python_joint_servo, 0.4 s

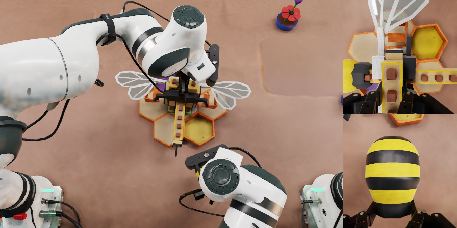R joints 10 -35 81 -143 38 123 42, 2 -109 154, 5 -12 -99, 35 -93 13, 57. L joints -76 20 19 -105 -5 125 40, 338 -13 196, 1 0 -100, -99 10 -1, 32. Camera -89 19 1042, 36 1 -93, 0 -100 -2
right.servo_j([0.168, -0.618, 1.407, -2.491, 0.661, 2.141, 0.737])
right.gripper.move(0.057)
left.servo_j([-1.325, 0.352, 0.323, -1.826, -0.089, 2.175, 0.705])
left.gripper.move(0.032)

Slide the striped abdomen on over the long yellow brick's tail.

right.servo_j([0.034, -0.750, 1.625, -2.368, 0.709, 2.196, 1.038])
right.gripper.move(0.017)
left.servo_j([-1.324, 0.359, 0.323, -1.824, -0.089, 2.172, 0.707])
left.gripper.move(0.000)
